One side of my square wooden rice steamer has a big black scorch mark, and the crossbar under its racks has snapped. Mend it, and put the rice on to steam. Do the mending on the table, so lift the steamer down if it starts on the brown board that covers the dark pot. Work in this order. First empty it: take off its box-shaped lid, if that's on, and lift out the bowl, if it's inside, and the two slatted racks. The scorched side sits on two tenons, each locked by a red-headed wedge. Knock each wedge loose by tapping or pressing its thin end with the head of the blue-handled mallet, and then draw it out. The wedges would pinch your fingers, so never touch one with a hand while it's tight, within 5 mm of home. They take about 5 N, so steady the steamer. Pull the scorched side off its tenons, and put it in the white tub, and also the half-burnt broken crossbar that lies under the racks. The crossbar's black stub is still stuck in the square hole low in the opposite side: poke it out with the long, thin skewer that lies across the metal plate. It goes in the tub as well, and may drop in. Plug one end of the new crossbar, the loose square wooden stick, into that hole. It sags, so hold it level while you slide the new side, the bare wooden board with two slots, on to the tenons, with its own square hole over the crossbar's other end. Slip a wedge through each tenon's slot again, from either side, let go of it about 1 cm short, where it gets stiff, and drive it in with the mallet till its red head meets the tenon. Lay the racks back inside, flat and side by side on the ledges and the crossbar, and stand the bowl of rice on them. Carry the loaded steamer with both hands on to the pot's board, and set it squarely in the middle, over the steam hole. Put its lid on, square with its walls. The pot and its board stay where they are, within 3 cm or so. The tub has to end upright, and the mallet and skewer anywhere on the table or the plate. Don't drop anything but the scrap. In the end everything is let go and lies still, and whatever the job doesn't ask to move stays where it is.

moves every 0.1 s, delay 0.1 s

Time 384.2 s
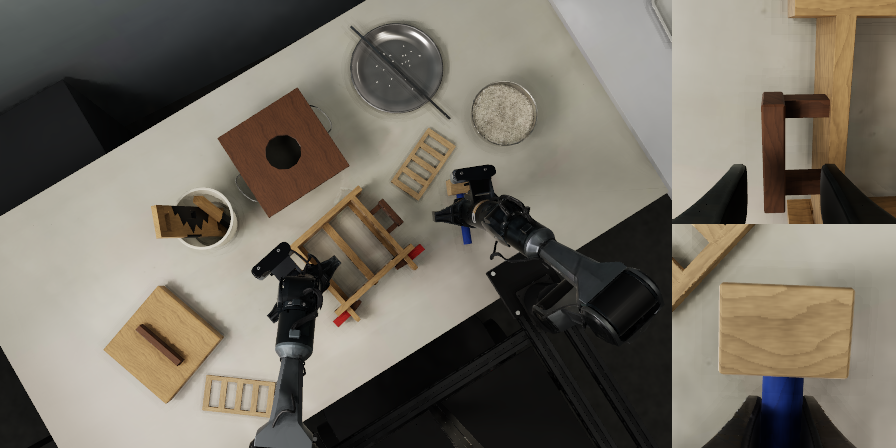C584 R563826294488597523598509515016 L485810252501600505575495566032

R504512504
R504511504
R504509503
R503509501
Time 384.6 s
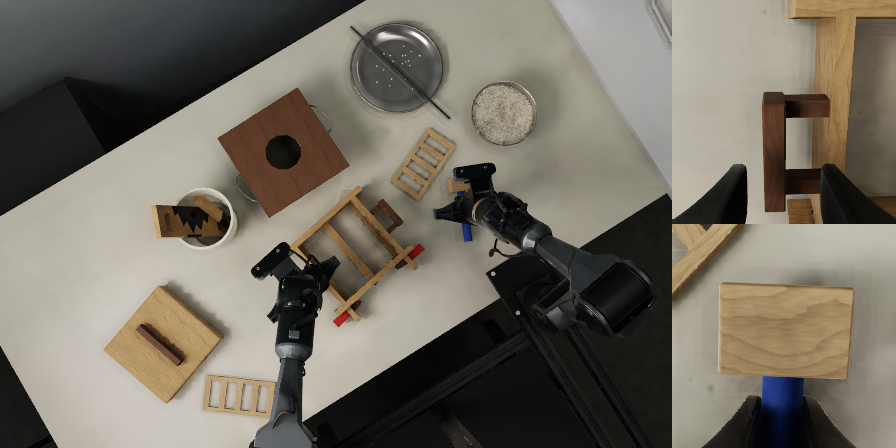C584 R564828296489596524599508515016 L485810252501600506575495566032

R502509499
R502508499
R502506499
R502505499
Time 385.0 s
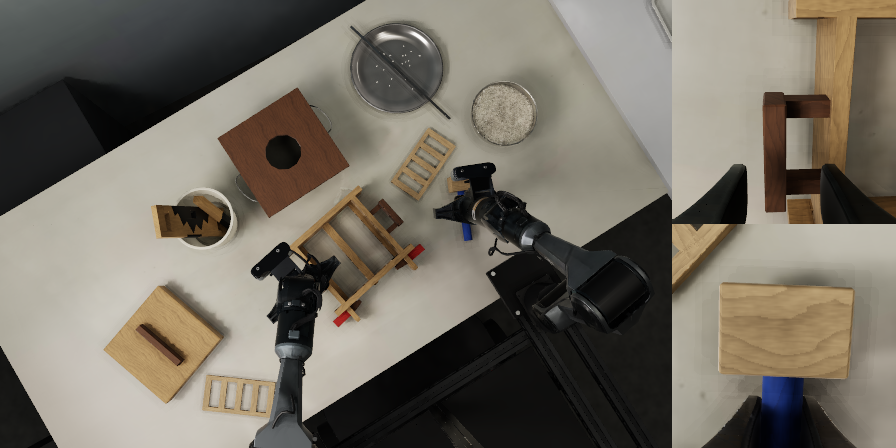C584 R564830296488596524599508515016 L485810252501600506575495566032

R502504499
R502504499
R502504499
R502504499
R502504499
R502503499
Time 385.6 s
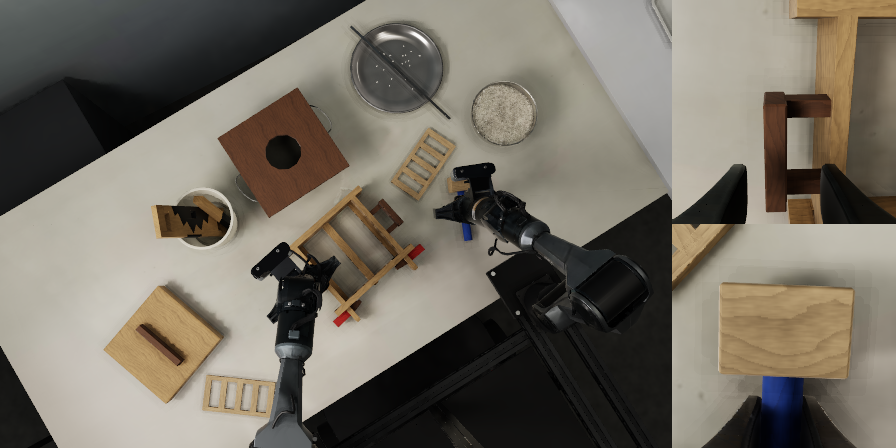C584 R564830296489597523599508515016 L485810252501600505575495566032

R501502499
hold
hold
R500501500500500500523 L491498489500506500492
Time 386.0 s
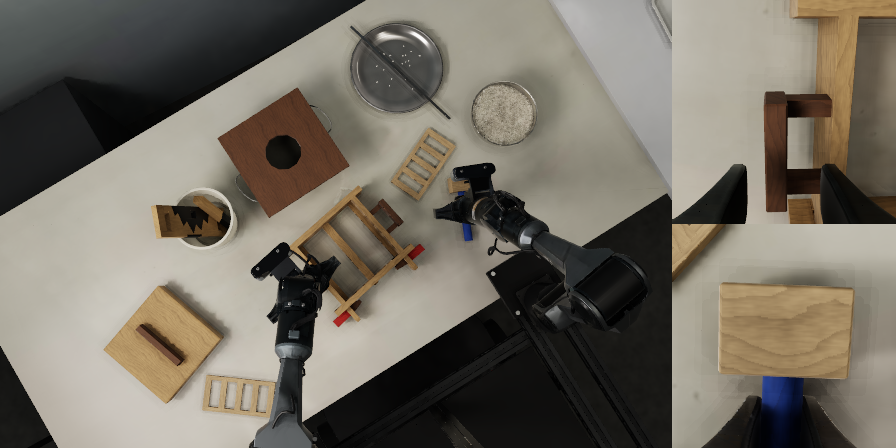C584 R565831296489597523599507515016 L485810251501600505575495566032

R500501500500500500523 L482496477500511500492
R500501499499500500515 L476494469500515500500
L484496479500512500500
L486502479500512500500
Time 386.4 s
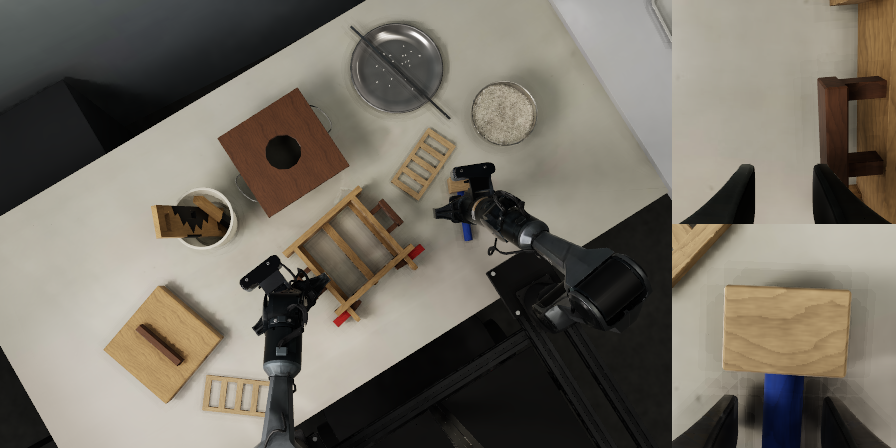C584 R564831296489597524599508515037 L478808244501600505581496559025

R501501498 L483507475499514500500
R501501498 L480511470499516500500
L485507481501512499500
L486507482502512499500
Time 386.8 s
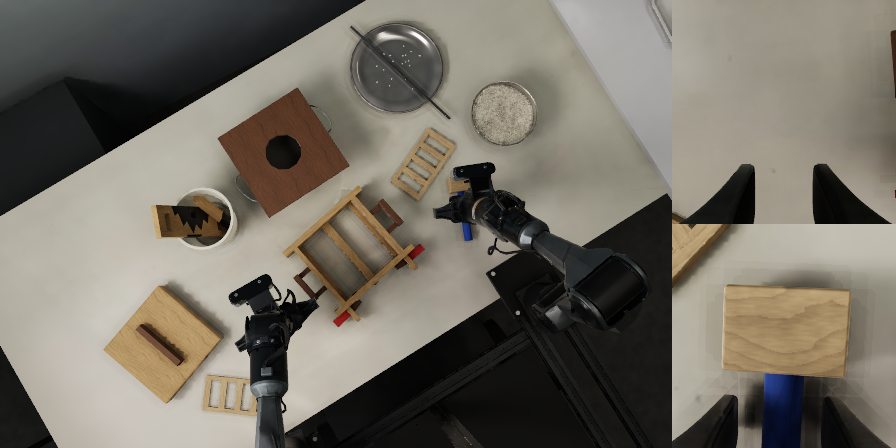C584 R564831296489597523599508515037 L472810234502600501588498547025

L483507478502514500500
L480508472501517500500
L485506481501512500500
R500488500 L486507481501513500500
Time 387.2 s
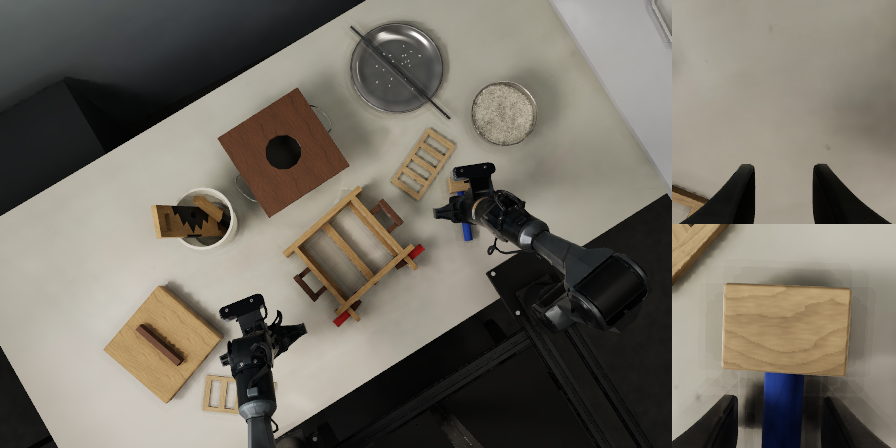C584 R564831296489597523599508515037 L466812224503600500594497535025

R499475501500498499500 L484508477502513500500
R498464502 L480510471502516501500
R497472502 L486508481502512501500
R494478505500494499488 L486508481501513501500
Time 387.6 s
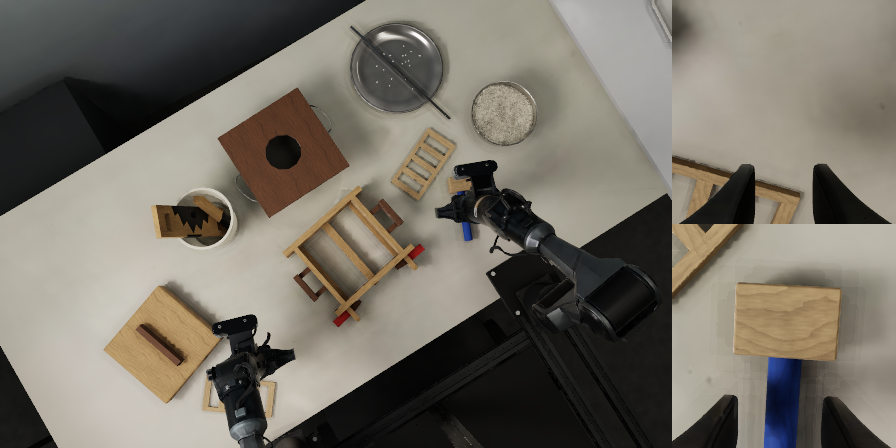C584 R565824296490597522599506516037 L460815215504600499598497522025

R490481508499489497488 L484508476501514501500
R487480511498486497494 L480510469501517502500
R490486508499490498500 L486507479501513502500
R490493509498489497500 L486508479501514502500
